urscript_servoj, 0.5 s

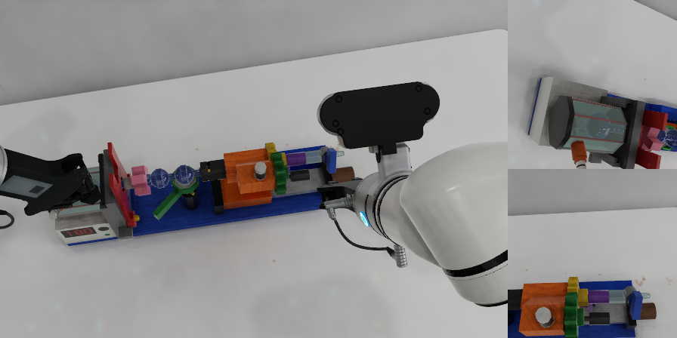R joints 82 82 15 112 -133 71 116, 376 -96 178, 51 1 -86, 1 -100 0, 22. L joints -47 -66 -50 -64 69 -65 -24, 411 202 183, 13 -48 -86, 23 -83 50, 0. Camera 110 55 785, 45 -7 -89, -15 -99 0
servoj([1.4394, 1.4280, 0.2694, 1.9469, -2.3232, 1.2370, 2.0201]) # right
rq_move(165) # right
servoj([-0.8248, -1.1460, -0.8751, -1.1221, 1.2012, -1.1380, -0.4209]) # left
rq_move(255) # left

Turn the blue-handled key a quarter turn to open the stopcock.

servoj([1.3849, 1.4218, 0.2634, 1.7714, -2.3060, 1.0792, 1.9032]) # right
